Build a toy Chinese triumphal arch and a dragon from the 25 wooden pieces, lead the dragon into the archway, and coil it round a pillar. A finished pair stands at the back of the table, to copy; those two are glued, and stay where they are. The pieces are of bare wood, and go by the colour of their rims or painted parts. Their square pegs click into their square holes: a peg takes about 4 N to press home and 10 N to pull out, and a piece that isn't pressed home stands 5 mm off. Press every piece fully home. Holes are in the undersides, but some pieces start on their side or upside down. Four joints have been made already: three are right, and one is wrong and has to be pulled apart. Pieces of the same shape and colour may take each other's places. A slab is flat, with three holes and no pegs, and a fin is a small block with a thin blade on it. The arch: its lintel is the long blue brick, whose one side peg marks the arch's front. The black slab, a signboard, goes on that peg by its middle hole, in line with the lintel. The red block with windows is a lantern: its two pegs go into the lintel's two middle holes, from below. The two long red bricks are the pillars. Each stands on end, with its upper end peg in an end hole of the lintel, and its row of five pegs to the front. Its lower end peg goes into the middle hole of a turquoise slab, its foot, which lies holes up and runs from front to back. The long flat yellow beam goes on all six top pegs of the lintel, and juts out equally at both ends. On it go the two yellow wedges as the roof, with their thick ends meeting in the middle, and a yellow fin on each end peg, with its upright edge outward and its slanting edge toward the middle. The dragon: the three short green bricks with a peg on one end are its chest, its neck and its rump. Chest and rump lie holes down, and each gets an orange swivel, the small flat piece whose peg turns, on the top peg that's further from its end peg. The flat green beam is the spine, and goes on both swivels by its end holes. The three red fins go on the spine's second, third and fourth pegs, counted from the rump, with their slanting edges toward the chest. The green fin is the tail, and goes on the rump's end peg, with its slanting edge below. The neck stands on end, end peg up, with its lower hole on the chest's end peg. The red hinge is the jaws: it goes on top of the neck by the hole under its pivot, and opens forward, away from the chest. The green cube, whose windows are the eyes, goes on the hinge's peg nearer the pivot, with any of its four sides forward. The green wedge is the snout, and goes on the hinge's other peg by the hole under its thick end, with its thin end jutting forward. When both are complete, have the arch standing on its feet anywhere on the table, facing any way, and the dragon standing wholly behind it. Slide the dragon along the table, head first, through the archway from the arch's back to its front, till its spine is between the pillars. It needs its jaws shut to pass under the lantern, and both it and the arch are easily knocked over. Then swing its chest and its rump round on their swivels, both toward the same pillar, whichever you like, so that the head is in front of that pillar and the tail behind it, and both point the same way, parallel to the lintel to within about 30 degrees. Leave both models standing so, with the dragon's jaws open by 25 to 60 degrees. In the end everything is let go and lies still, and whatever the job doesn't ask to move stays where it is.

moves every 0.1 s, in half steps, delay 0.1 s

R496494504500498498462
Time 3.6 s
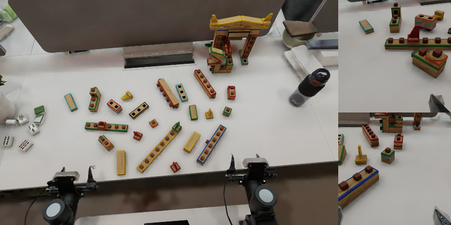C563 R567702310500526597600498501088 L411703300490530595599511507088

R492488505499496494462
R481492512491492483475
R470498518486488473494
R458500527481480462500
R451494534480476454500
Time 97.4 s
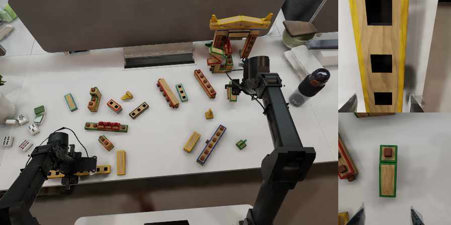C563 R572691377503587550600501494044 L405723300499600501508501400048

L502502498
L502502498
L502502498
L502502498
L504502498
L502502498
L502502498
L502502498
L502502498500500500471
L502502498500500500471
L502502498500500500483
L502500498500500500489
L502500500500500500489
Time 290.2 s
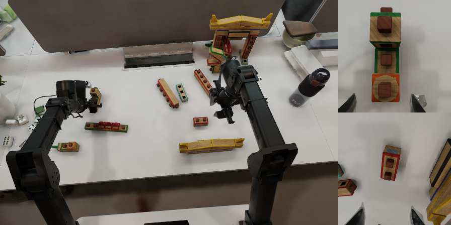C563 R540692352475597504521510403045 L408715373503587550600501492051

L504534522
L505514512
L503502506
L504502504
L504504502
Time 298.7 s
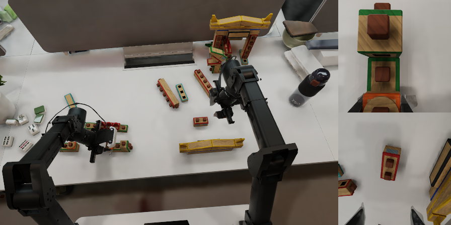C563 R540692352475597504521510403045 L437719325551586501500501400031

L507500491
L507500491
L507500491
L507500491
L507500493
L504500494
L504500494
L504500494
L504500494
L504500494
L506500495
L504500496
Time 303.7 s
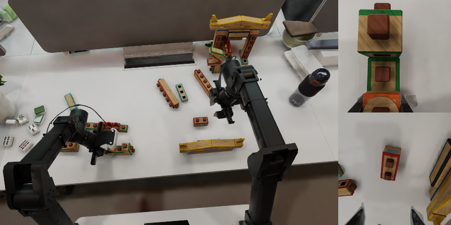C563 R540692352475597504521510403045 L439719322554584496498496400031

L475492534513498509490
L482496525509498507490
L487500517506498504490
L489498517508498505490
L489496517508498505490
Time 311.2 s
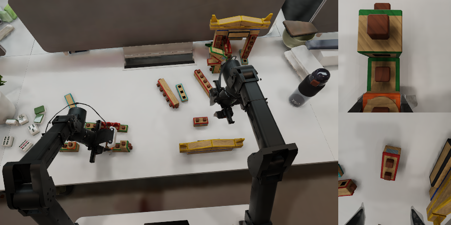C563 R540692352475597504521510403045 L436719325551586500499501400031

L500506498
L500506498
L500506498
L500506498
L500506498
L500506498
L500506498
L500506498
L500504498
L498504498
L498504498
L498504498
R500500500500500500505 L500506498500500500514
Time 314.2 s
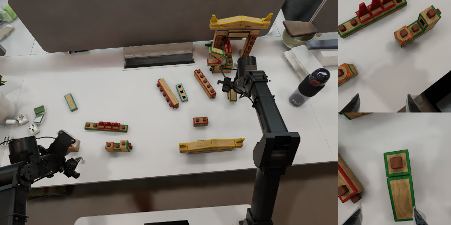C563 R568705386502589546598508481049 L414684306521584550588506452043

R508510525507486489500 L487490491501476494500
R499494512506494497500 L498502502498494498500
R499496510 L498500502
R497498508
R499496508
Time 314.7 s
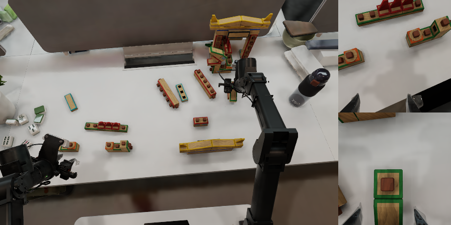C563 R571708390504587549599501490049 L412681303516583554595503468043

R499496506
R499496506
R497496508
R497494508
R499494508
R499494508
R499494508
R498514522
R497536536
R499554536
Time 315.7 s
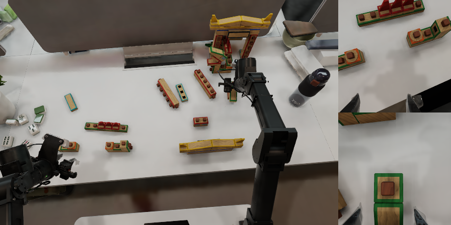C563 R571709392504587550599501490049 L411681303515583554595504468043

R499558530
R500530522
R499506514
R499496510
R499496508
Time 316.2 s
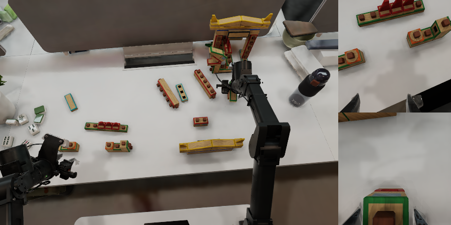C563 R571718396504587549600501490049 L411681303515583554595504468044

R500500504
hold
hold
hold
hold
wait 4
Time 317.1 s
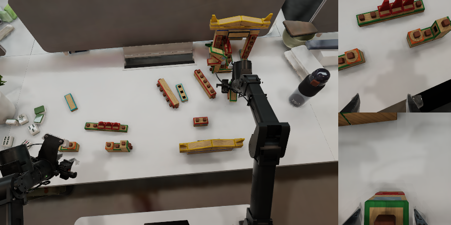C563 R571718396504587550600501490049 L411681303515583554595504468044

hold
R500500500500500500470
R500500500500500500470
R500500500500500500483
R498500500500500500490
R500500500500500500490
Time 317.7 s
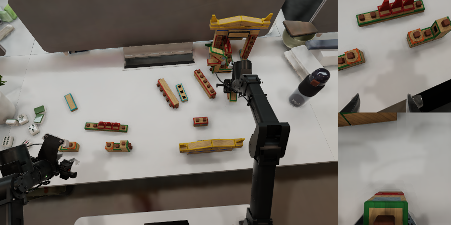C563 R571718396504587550600501490031 L411681303515583554595504468044

R500500500500500500490
R485472491500494500490
R470444479500488500490
R428420454498472500490
R395406439500460500490
R372422425498450500490
R368442419496448500490
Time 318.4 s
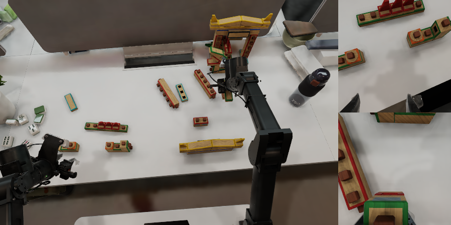C563 R554703387494587549599500513031 L411681303515583554595504468044

R371458417496448500490
R371462417496446500490
R367466417498446500490
R367470415498446500490
R369472413498446502490
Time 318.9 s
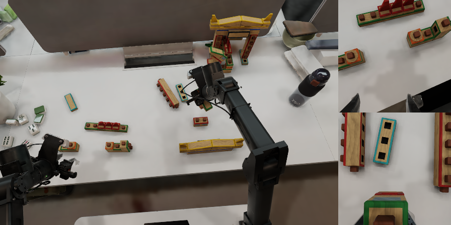C563 R522695368475588541585499553031 L411681303515583554595504468044

R369472413498444502490
R369472413498444502490
R367470413500446502490
R367480413498446502490
R369488411498446502490
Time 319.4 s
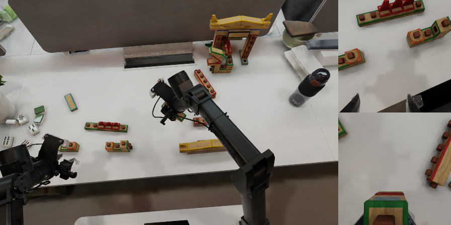C563 R492688351460587528557499582031 L411681303515583554595504468044

R371496411498446502490
R371502411498444502490
R375520413498446502490
R379534414498448502490
R417540439498462502490
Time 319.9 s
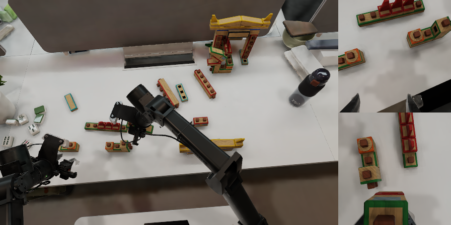C563 R457691330450586508513499599031 L411681303515583554595504468044

R453540460496476502490
R483520485498490502490
R494504498
hold
hold
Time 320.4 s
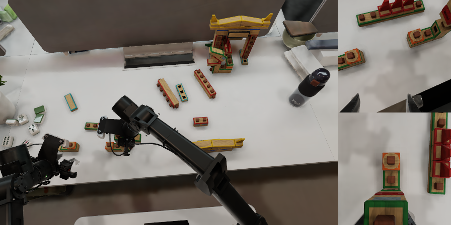C563 R451696325450586502503500600031 L411681303515583554595504468044

hold
hold
R500498498
R500500498
R498502496
R498502496
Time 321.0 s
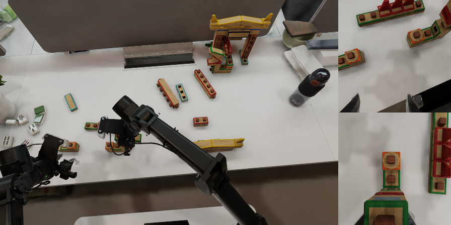C563 R452697325450587501503501600031 L411681303515583554595504468044

R498500498
R498494498
R498492498
R498490498
R498490498
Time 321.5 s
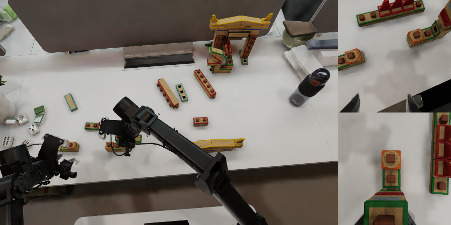C563 R452699325450587501503501600031 L411681303515583554595504468044

R500490498
R500490498
R500490498
R500490498
R498490498
R498492496
R500492496
R500492498
R498490498
R498490498
R498492498
R498494498
R498498498
R500500496
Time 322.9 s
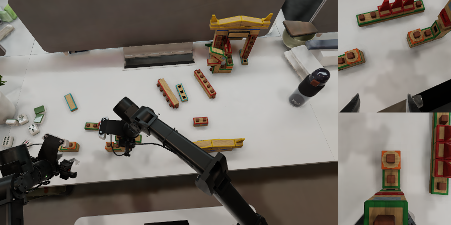C563 R452699325450587501503501600031 L411681303515583554595504468044

R500500498
R498504498
hold
R498492500
R498494500
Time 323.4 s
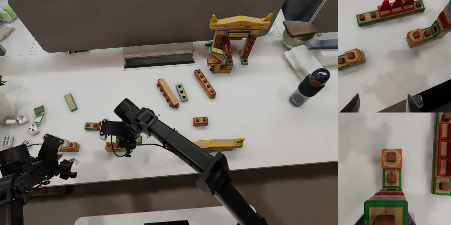C563 R452701325450587501503501600031 L411681303515583554595504468044

R498494498
R498494498
R498492500
R498494500
R498494498
R500494498
R498494498
R498494498
R500494498
R500494500
R502508498498500498490
R506524497499502494490
R510534497497502492490
R514540497495502488490
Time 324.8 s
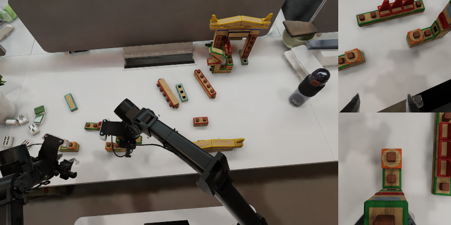C563 R452702325450586501503501600031 L411681303515583554595504468044

R514538497495502488490
R516540495495502486490
R516538495495502486490
R516538497495502486490
R510524497497502492490
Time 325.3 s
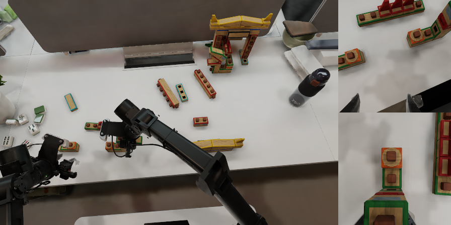C563 R452702325450587500503501600031 L411681303515583554595504468044

R506508497500500496490
R502504498500500498490
R500498498500500500490
hold
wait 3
R500500498500500500515 L500500500500500500506
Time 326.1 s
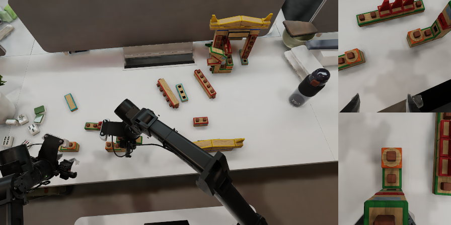C563 R452702325450587500503501600031 L411681303515583554595504468044

R500500498500500500515 L500500500500500500506
R500500498500500500510
hold
hold
R500496500
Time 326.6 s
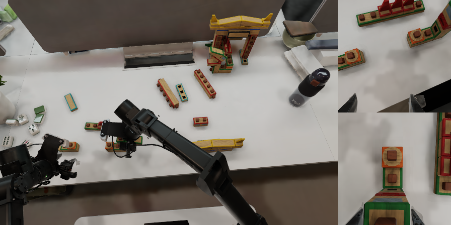C563 R452703325450587500503502600045 L411681303515583554595504468049

R510474499 L505508514493486491500
R520452500500500498500 L510516529485472483500
R551426512500508498500 L515528555472446472500
R578416525500514498500 L520536574463426463500
R593434542500520500500 L523546584459412462500
R592454546500522500500 L523548584457404464500
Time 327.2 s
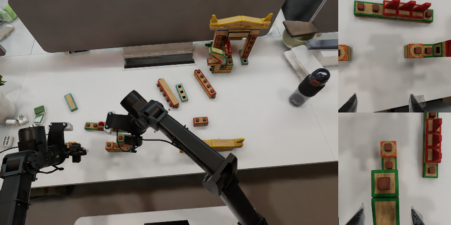C563 R461689328450586504508500600045 L415688314515590541598482502049

R554482527498514498500 L525548584456400472500
R517496507498506498500 L525548582456398478500
R501504494 L523550580457396486500
R500504496 L524550578459394490500
R504504500 L522550570462398499500
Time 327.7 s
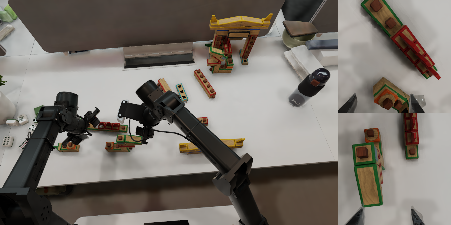C563 R470684333450586508515500599045 L422700337510598518564480574049

R504504500 L521548564465404505500
R504504500 L512550543473426508500
R502504500 L506552523481446508500
R502504500 L498530504489472507500
R504504500 L496510498494488503500
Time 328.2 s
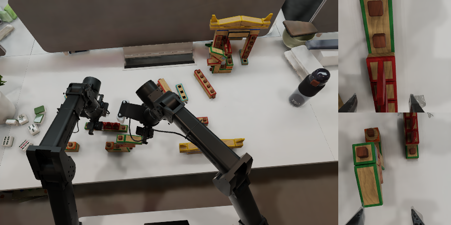C563 R470684333450586508516500599045 L426713350502600501512498599049

R504504500 L496498496
L495500494
L495500492
L495500492
L497500492
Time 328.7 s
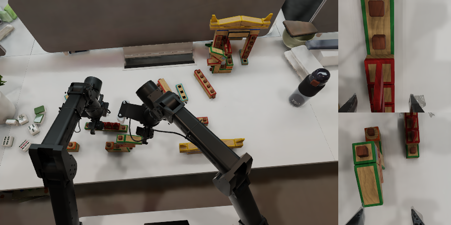C563 R470685332451587507516501599045 L426713351501600501509499600049

L497500492
L497500492
L497500492
L497500492
L497500492
L497500492
L495524490
L493550489496498504500
L495558494
L494556499
L494534499
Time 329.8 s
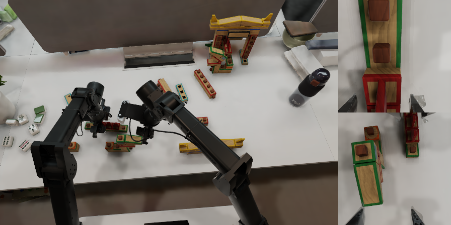C563 R470685332451587507516501599045 L426722350501600500509500600049

L494514498
L494500496
L495500494
L495500494
L495498494
L495498494
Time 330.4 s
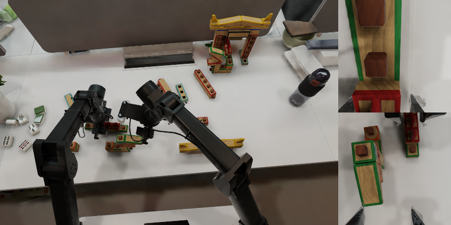C563 R470685332451587507516501599045 L426725350501600500509500600049

L497500494
L497500494
L497498494
L497498494
L497498494
L497498494
L497498494498498502470
L496500496498500502470
L498498498500500502482
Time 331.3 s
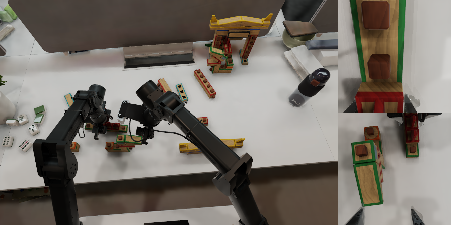C563 R470685332451587507516501599045 L426725350500600499508501600035

L498498498500500502489
L498498498500500500489
L498498498500500500489
L498468496500512502490
L496438496500524502490
L489412487500560502490
L486406477500592502490
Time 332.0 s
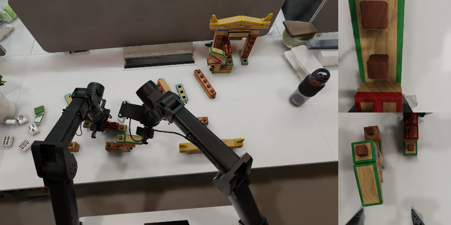C563 R470685332451587507516501599045 L425719349500600499519501598032

L483422466500610504490
L483440466500616504490
L483456468500616504490
L483466468500616504490
L483472468500618504490
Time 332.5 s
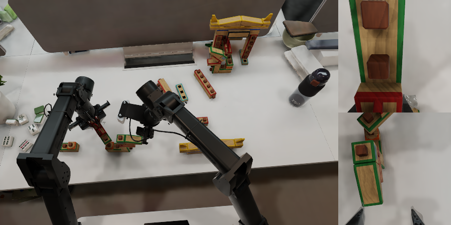C563 R470685332451587507516501599045 L422703342499600500589501546031

L484474471500618502490
L484478471500616502490
L487478469500616502490
L489480469502618502490
L488482471502618502490
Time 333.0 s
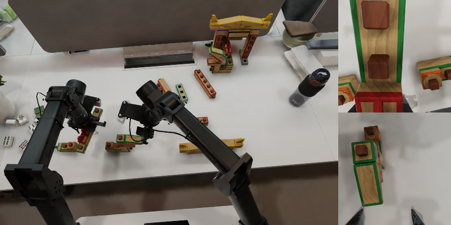C563 R470685332451587507516501599045 L419699336499600500595501467031

L488492473502618502490
L488502475502616500490
L490520475502616500490
L490534477502614500490
L495544486502588500490
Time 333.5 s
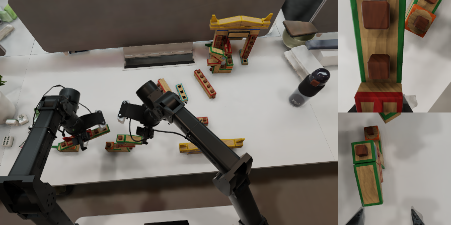C563 R470685332451587507516501599045 L416700327499600499534500406031

L499548494504562498490
L500528502504532498490
L501506506504514498490
L503496508504504498490
L504496504
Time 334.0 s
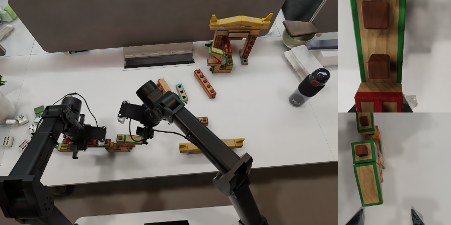C563 R470685332451587507516501599045 L415708325499600500500500400031

L504496504
L504496504
L504496502
L504496502
L504496504
L504498502
L504498502
L504498502
L504498502
L506500502
L506504502
L504506502
L504508502
L504506502
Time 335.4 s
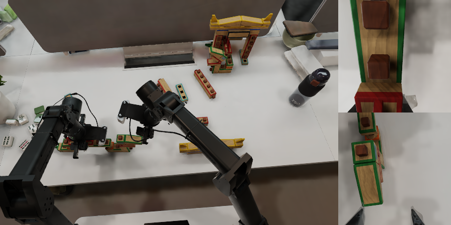C563 R470685332451587507516501599045 L415708326499600501500501400031

L504504500
L504502500
hold
hold
hold
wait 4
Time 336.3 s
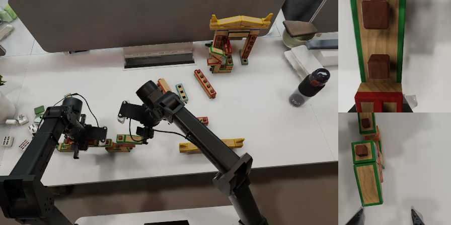C563 R470685332451587507516501599045 L415709326500600501500501400031

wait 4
L500504500
L500508502
L500512500
L500512500
L500512500
L500512500
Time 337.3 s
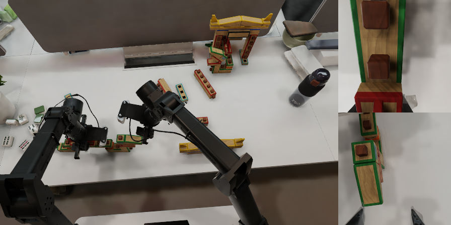C563 R470685332451587507516501599045 L415710326500600501500501400031

L500510500
L500506500
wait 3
L500510496496500500490
L501520494494500501490
L501526490492500501490
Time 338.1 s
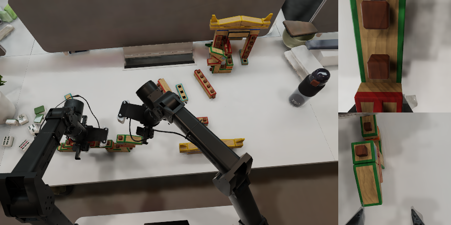C563 R470685332451587507516501599045 L415712326500600501500501400031

L499532486490500501490
L499528488490500501490
L499522488492500501490
L499510494496500502490
L498498502502500500490
L498500500
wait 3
R498500500500500500505 L500502500500500500514
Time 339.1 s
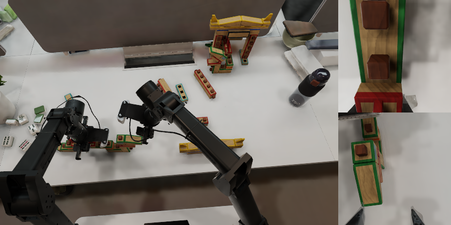C563 R470685332451587507516501599045 L415713326500600500499500400031

R498500500500500500505 L500500500500500500514
L500500500500500500510
hold
hold
hold
